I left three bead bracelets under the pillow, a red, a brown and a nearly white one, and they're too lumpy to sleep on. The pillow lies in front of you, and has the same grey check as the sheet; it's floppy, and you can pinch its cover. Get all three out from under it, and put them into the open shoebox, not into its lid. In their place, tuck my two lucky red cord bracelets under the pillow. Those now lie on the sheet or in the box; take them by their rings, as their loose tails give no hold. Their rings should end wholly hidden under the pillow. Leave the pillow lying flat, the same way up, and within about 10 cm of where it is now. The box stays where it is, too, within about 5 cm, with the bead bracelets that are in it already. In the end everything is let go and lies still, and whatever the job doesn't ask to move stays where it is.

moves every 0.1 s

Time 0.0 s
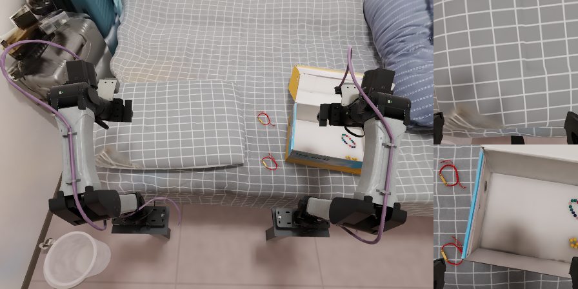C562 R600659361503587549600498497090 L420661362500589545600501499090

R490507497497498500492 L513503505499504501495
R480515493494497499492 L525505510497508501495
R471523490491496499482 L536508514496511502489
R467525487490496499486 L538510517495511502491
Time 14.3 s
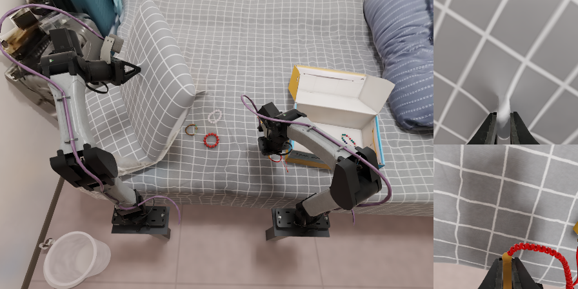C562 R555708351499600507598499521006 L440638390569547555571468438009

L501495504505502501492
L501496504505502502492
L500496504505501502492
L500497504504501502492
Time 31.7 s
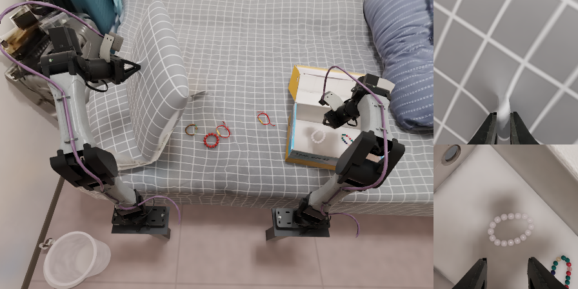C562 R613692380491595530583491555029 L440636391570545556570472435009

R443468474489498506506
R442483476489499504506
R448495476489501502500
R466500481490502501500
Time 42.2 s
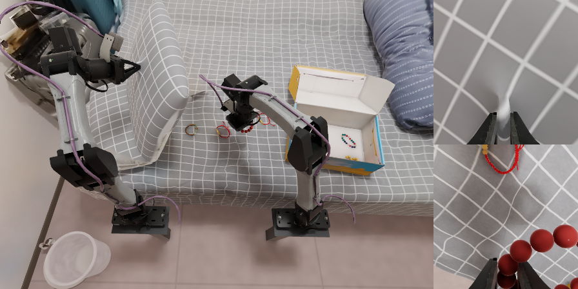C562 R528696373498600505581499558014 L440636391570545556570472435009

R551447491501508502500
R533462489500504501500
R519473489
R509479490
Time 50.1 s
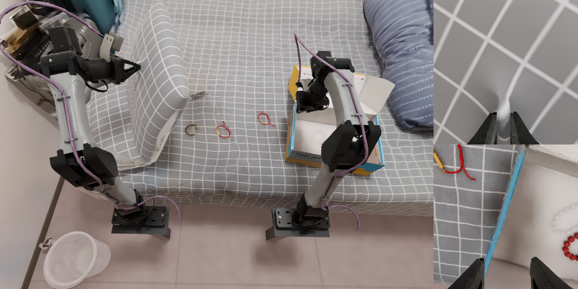C562 R586685387499599511599500511033 L440636391570545556570472435009

R468498516
R470501515502500500500
R470504515503501500500
R463506520504501500500
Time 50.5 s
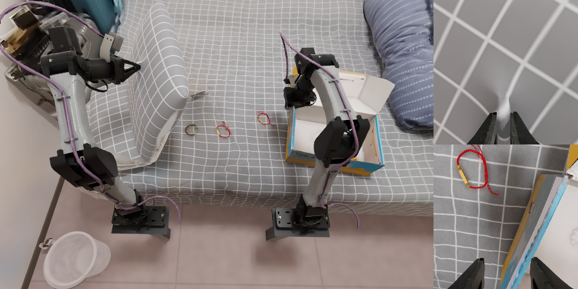C562 R576687392498599511599501512033 L440636391570545556570472435009

R469505517504500500500
R472510519502501500500
R474514519501501499500
R470519522500501499500
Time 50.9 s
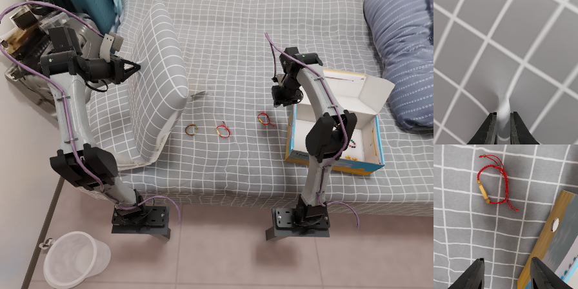C562 R566691397498599511599501513033 L440636391570545556570472435009

R475517515
R477519513499500499500
R482518512
R482518513501500499500
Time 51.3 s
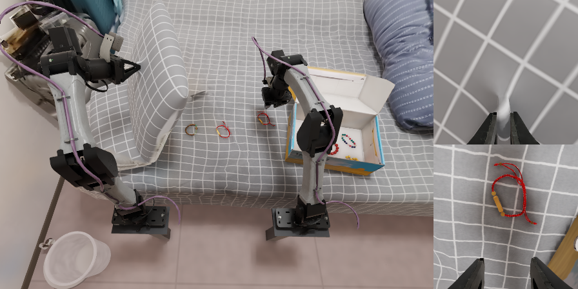C562 R560698400498600508599501513033 L440636391570545556570472435009

R483519511500500499500
R486513510
R489509511
R490506510502500499500
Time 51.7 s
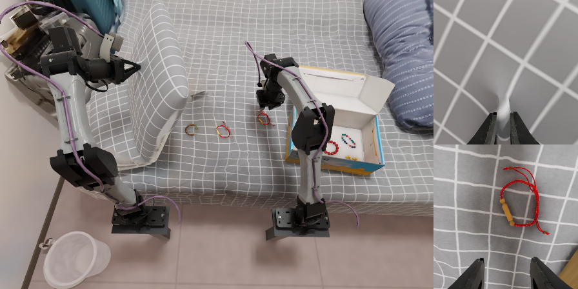C562 R556704402499600505599501513033 L440636391570545556570472435009

R490506509
R490507508
R492508505
R492507506
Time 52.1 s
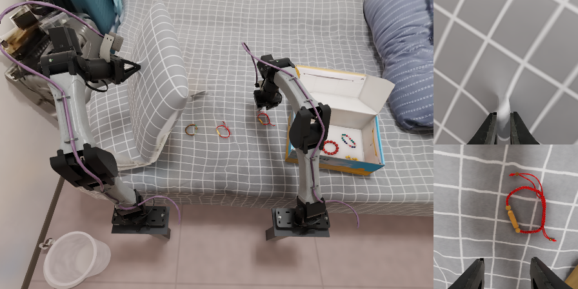C562 R554706403499600505599501513033 L440636391570545556570472435009

R492507507501499499500
R493506507
R494504506
R496502503
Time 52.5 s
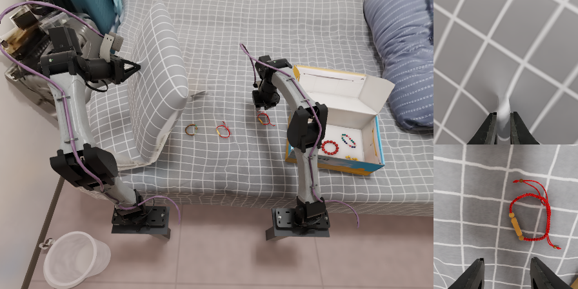C562 R553708404499600505599501513033 L440636391570545556570472435009

R497499502
R497499503
R497499502
R497499502
R497499502
R499499502
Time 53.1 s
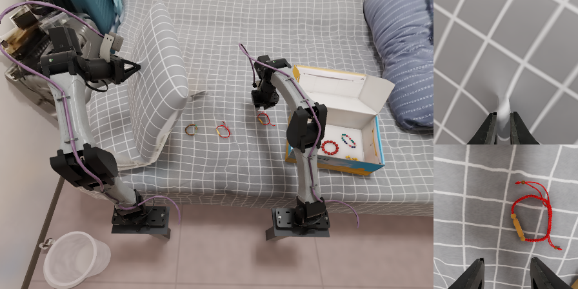C562 R552708405499600506599500514033 L440636391570545556570472435009

hold
hold
hold
hold
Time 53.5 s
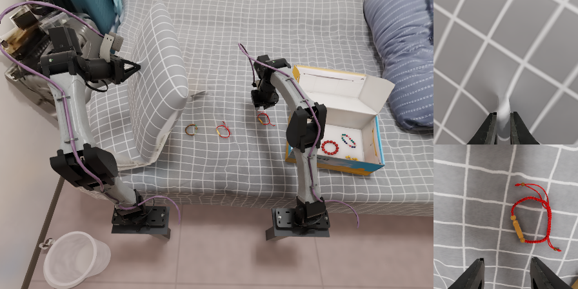C562 R552708405499600506599500514033 L440636391570545556570472435009

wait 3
R501512502500498500500
R502524504500495500500
R503539505500493500500
R504547506500491500500
R502535507501493501500
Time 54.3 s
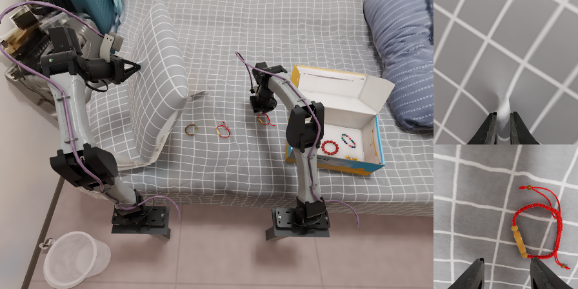C562 R552718405500600504598499519033 L440636391570545556570472435009

R501531509502495501500
R500529508502497501500
R500526505
R501524502
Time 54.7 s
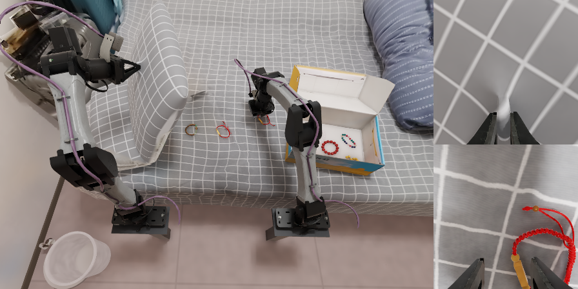C562 R552726407500600505598499522033 L440636391570545556570472435009

R501519501
R501514500
R502511500500499501495
R502510499500499501495
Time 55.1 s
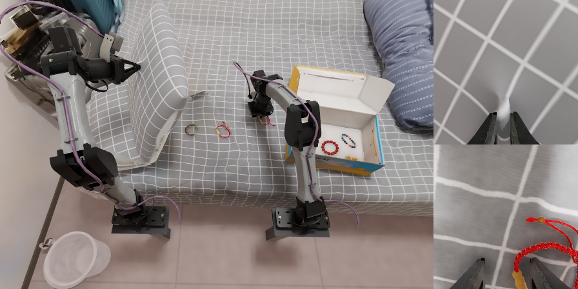C562 R552729407499600506598499522030 L440636391570545556570472435009

R502509498500499501493
R503509498499499500493
R503509497499499500493
R504509497499499500493
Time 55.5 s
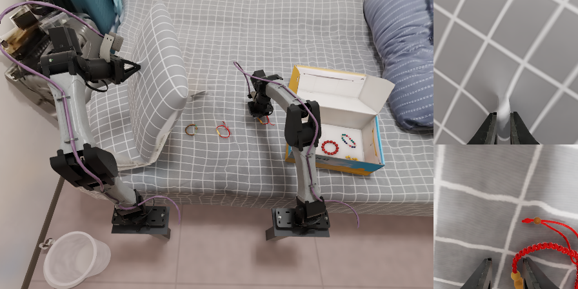C562 R551729408498600507598500522021 L440636391570545556570472435009

R504509496499499499493
R505509496499500499493
R505509496498500499493
R505508495498500499494
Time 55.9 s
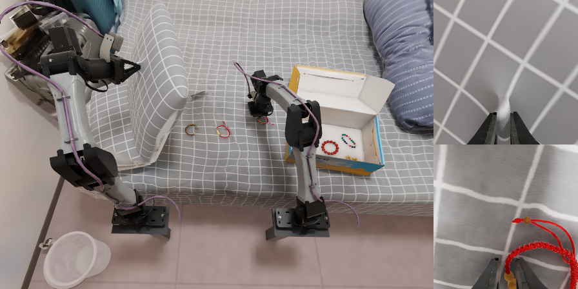C562 R551729408498600509597500523010 L440636391570545556570472435009

R504508495497500499495
R505507495497500498495
R506506495497500498495
R506506495497500498495
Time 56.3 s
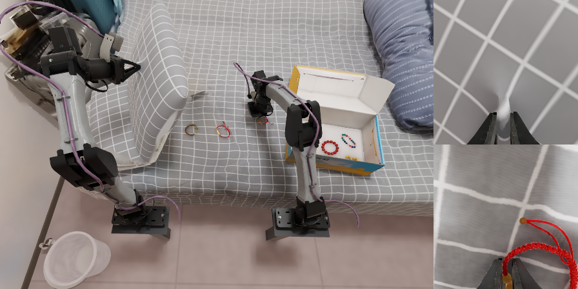C562 R551729408497600509597501523007 L440636391570545556570472435009

R506506496497501498495
R506506495497501498506
R503495495497501498500
R500484494497501498500
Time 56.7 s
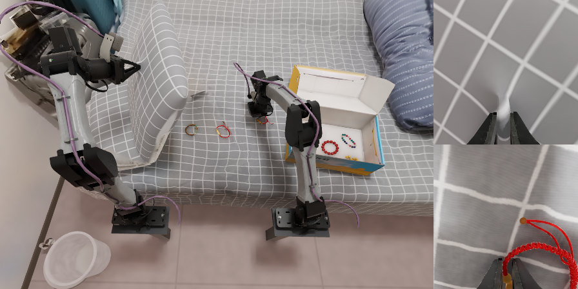C562 R551729408497600509597501523007 L440636391570545556570472435009

R487470492499497499500
R473459489500494499500
R458452489503490502500
R446448488505488503500
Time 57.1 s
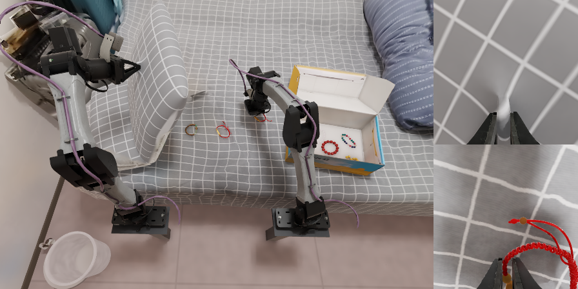C562 R545722406498600508596499529007 L440636391570545556570472435009

R450454486504488504500
R459457488504490503500
R476468493502494503500
R488477496501497502500
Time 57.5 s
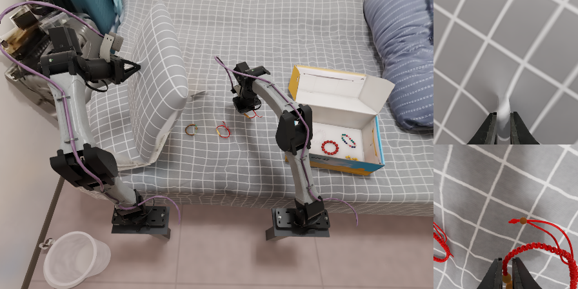C562 R533713404496599511592499538007 L440636391570545556570472435009

R494486497
R495490497
R494490499
R494488500502499503500
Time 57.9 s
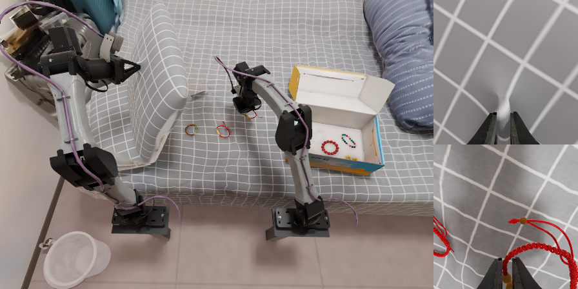C562 R534712403497600509592499538007 L440636391570545556570472435009

R494488501502499503500
R494491500
R495491500
R496493500
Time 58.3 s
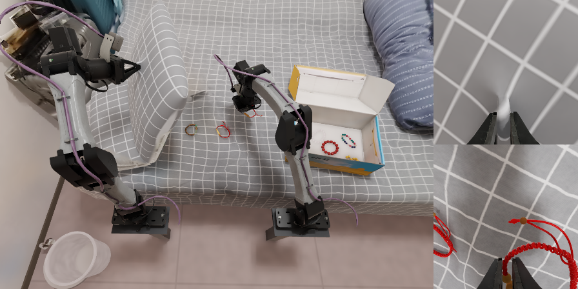C562 R533711404496599511592499539007 L440636391570545556570472435009

R497495499
R498495499
R499495500
R500495500
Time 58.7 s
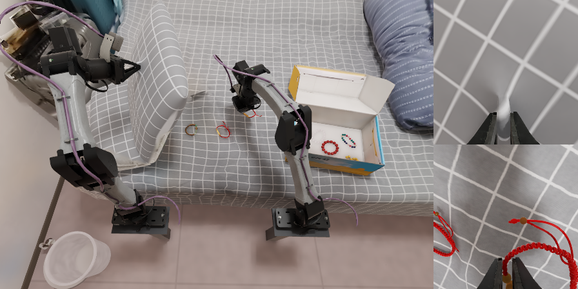C562 R532711403496599510592500539007 L440636391570545556570472435009

R500496500
R500496500
R500496500
R500496500
R500497500
hold
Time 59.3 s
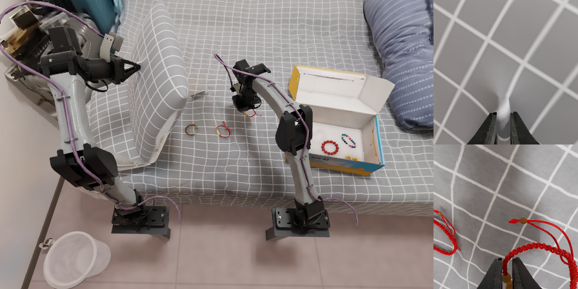C562 R532710403495599511592500539007 L440636391570545556570472435009

hold
R501502500
R501503500
R501503500
R501503500
R500502500
hold
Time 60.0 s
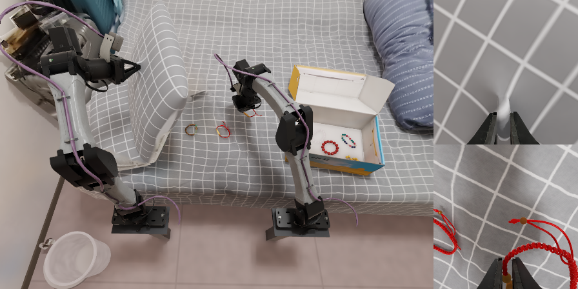C562 R532710403495599511592500539007 L440636391570545556570472435009

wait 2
R490502496501499500500
R480503491502497501500
R468504484503495501500
R461502481504494502500
R465497487505495503500
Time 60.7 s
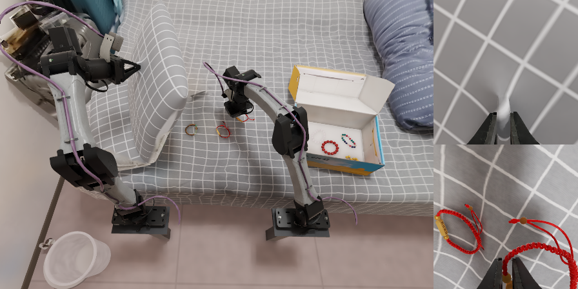C562 R522713397494599511589500547007 L440636391570545556570472435009

R466496489506496503500
R467497490506496503500
R467499488506496503500
R463501486506495503500
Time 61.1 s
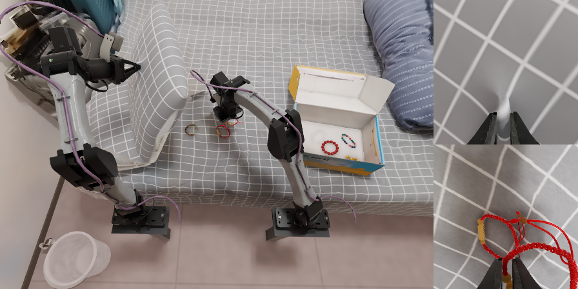C562 R511713392490599514585501553007 L440636391570545556570472435009

R461503486506495503500
R463503488506495504500
R465511489506496503500
R468519490505498502500
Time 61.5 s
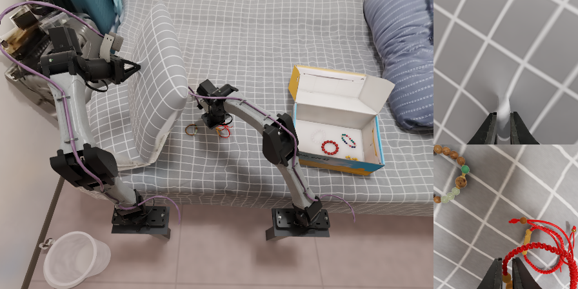C562 R498715387485597517580502560007 L440636391570545556570472435009

R475520494504499501500
R478524497504500500500
R481531498503500499500
R489536500502501498500
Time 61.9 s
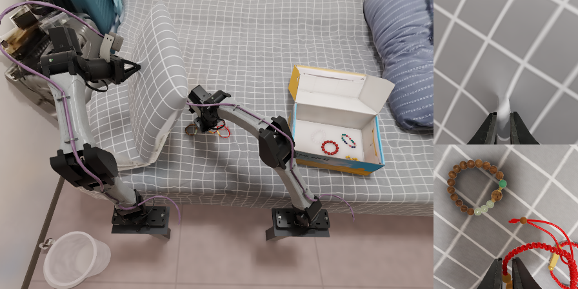C562 R490716384481596520577502564007 L440636391570545556570472435009

R495537501501502497500
R500532504500502497514
R501525506501503497513
R501520506501503498513
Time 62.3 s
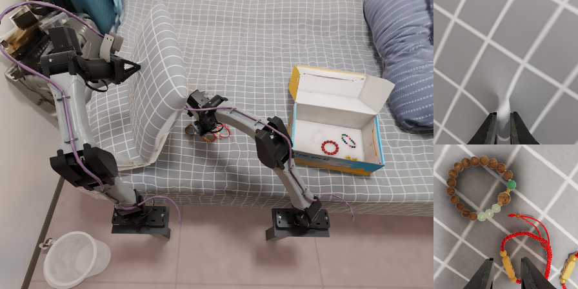C562 R489720384481596521577502564020 L440636391570545556570472435009

R503518505500503497505
R501508507501503498500
R499497511502503499500
R495481517504504501506
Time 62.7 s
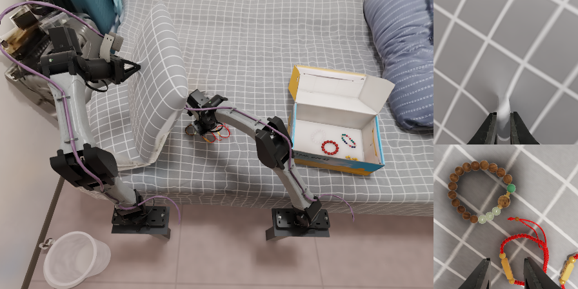C562 R488718384479595522577502564025 L440636391570545556570472435009

R492469522506504502506
R494472521505504501511
R499481518503504499508
R505501510500504496500
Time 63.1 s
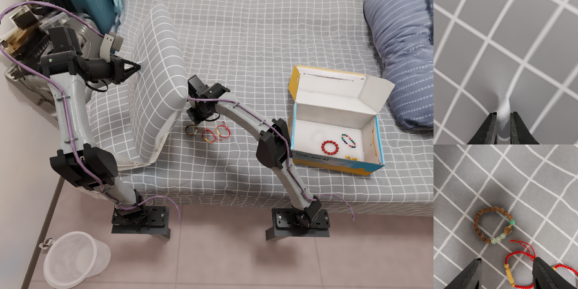C562 R482702390472591531577502564036 L440636391570545556570472435009

R508515505498504494500
R510522504497504493500
R508521505498504494500
R505518507499503496500
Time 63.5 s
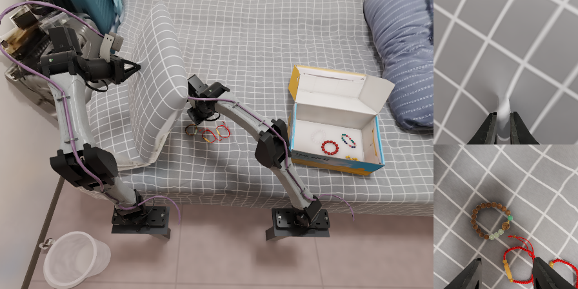C562 R484704389475592529578501563036 L440636391570545556570472435009

R504515507499503497500
R504512507499503497500
R503508505500502498500
R502503502
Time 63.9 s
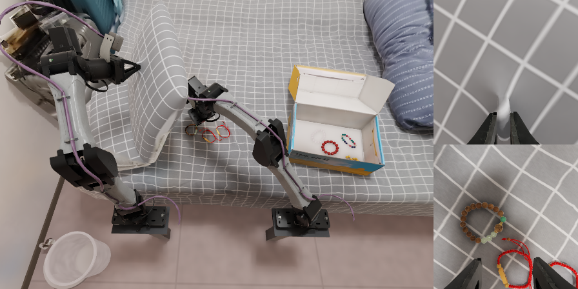C562 R485707391478593529579500561036 L440636391570545556570472435009

hold
hold
hold
hold
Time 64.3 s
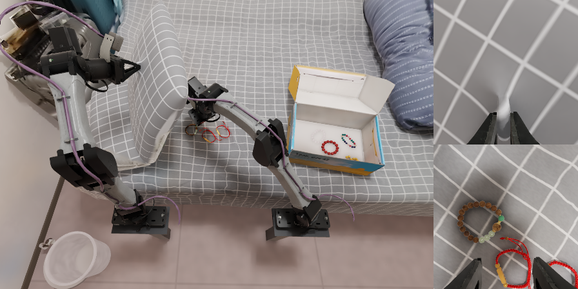C562 R485708391479594529579499561036 L440636391570545556570472435009

R499497500
R498495501
R498494501
R499494501
R499494501
R496504502
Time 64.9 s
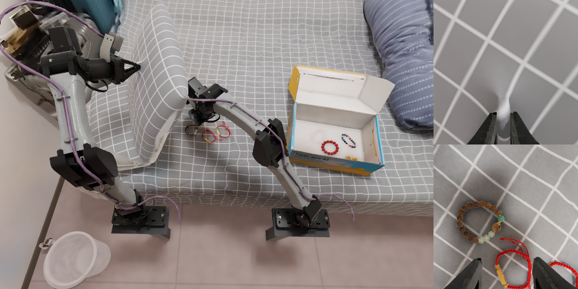C562 R485709391479593529579499561036 L440636391570545556570472435009

R492513502500498501500
R489527504
R486541505499497500500
R487552505498496499500
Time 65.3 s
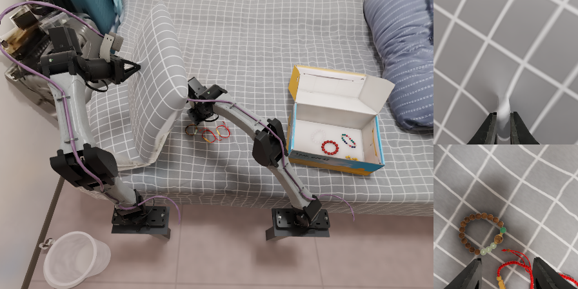C562 R483710394476592532579500561036 L440636391570545556570472434009

R489559503497496498500
R492558501497497497500
R492550501498497498500
R493540501
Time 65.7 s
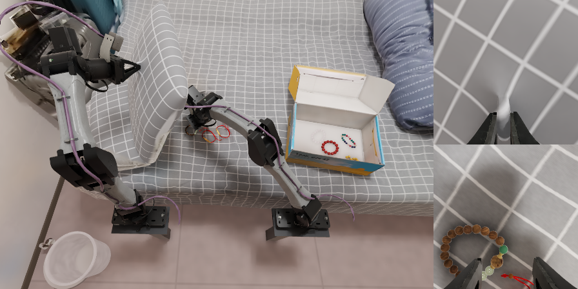C562 R481723395477592530579499562036 L440636391570545556570472434009

R495535499498498499500
R497531497498498499495
R498530496497498499495
R499529495497498498493
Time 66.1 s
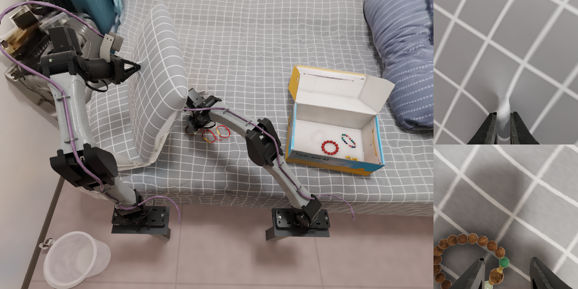C562 R480726396476592531579499562031 L440636391570545556570472434009

R498525495497498498493
R499524495497498498493
R500525494497498498493
R500525494496498497493
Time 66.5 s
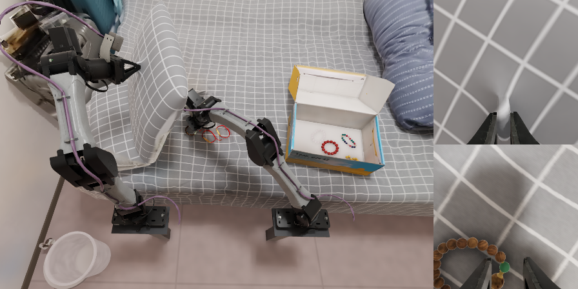C562 R480727396476592532579499562021 L440636391570545556570472434009

R500523494496498497493
R500520495497498498493
R499518495497498498493
R500517495497498498494
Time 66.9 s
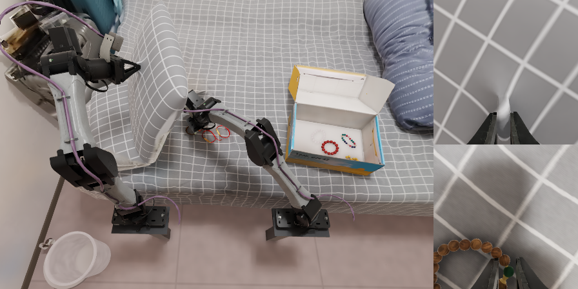C562 R480729396476592531578499562011 L440636391570545556570472434009

R501516495497498498495
R502515495497499497495
R502514495498499497495
R502514495498500498495
